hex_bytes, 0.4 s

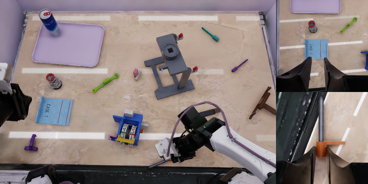R 111 882 98, -60 73 -32, -37 11 92, 19. L -341 623 234, 7 57 82, 100 0 -8, 23. Camera 907, -2 93 37, 100 2 0

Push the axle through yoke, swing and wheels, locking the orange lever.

8728127817E77F87EBFFF800800800800800800BF7
